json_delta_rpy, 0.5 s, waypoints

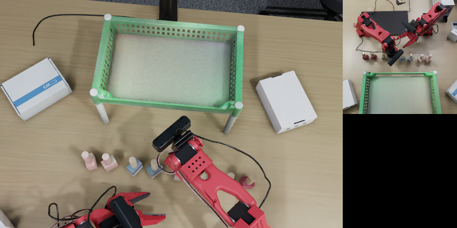R 176 -16 55, -1 -2 -100, -69 -72 2, 14. L 106 44 52, 50 -63 -59, 72 68 -12, 53. Camera 4 7 831, 36 1 -93, 6 -100 2

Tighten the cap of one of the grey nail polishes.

{"right": {"position": {"x": -54.6, "y": -6.5, "z": -1.0}, "rotation": {"roll": 0.2, "pitch": 0.7, "yaw": 28.4}, "grip": 0.00}, "left": {"position": {"x": 5.8, "y": -23.2, "z": -13.7}, "rotation": {"roll": 1.9, "pitch": -6.2, "yaw": -6.4}, "grip": 0.46}}
